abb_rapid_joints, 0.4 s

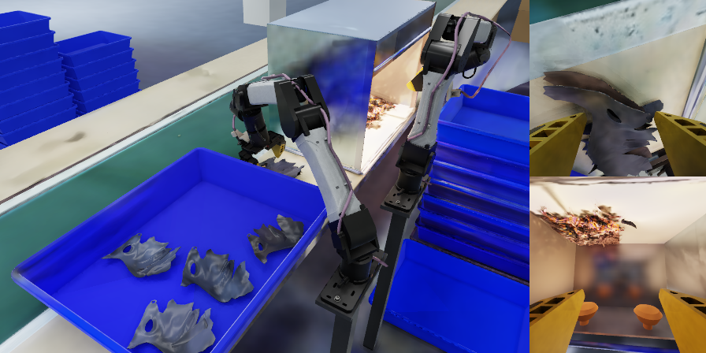R joints -97 94 81 -86 -56 77, 103 -469 230, 83 -2 -55, 0 100 -4, 94. L joints -28 139 119 -69 14 -14, 398 -65 33, -11 -22 -97, -22 -94 24, 85. Camera -174 795 686, 46 -68 -56, -83 -56 -1
T_ROB_R: MoveAbsJ [-97.4,93.5,81.4,-86.0,-55.9,77.3], vmax, fine, tool0;
T_ROB_R: g_MoveTo 94.3;
T_ROB_L: MoveAbsJ [-27.6,139.4,118.9,-69.4,14.5,-13.8], vmax, fine, tool0;
T_ROB_L: g_MoveTo 85.3;

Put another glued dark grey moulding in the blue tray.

T_ROB_R: g_MoveTo 94.4;
T_ROB_L: MoveAbsJ [-27.7,139.4,118.9,-69.4,14.5,-13.9], vmax, fine, tool0;
T_ROB_L: g_MoveTo 66.6;
